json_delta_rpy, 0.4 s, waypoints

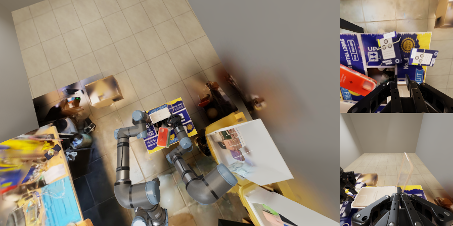R 662 -275 181, 86 0 -50, 0 -100 0, 0. L 702 -81 85, -1 -12 -99, 100 0 -1, 26. Camera 455 -193 1343, 18 -6 -98, -39 -92 -1

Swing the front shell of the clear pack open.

{"right": {"position": {"x": -46.5, "y": -0.7, "z": 10.5}, "rotation": {"roll": 0.0, "pitch": -0.1, "yaw": 0.0}, "grip": 0.46}, "left": {"position": {"x": 0.0, "y": 0.0, "z": -19.2}, "grip": 0.00}}
